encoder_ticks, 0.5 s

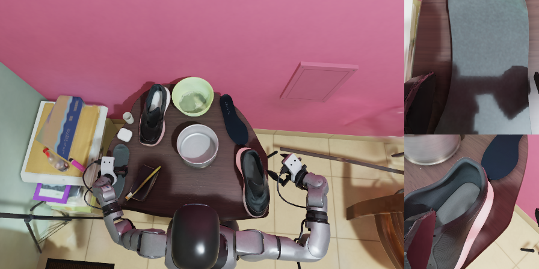R joints 7 -78 -18 2 52 21 59, 270 -277 177, 55 58 -60, 72 -70 -1, 79. L joints -14 48 22 17 -8 48 -39, 290 370 17, 64 -3 -77, -4 -100 0, 80. Camera 51 -5 1140, 33 0 -94, 0 -100 0
2128,1159,1841,2075,2635,2287,2722,79,1887,2591,2298,2247,1959,2597,1600,80

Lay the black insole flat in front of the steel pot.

2128,1159,1841,2075,2635,2287,2722,79,1883,2576,2288,2280,1965,2562,1604,80
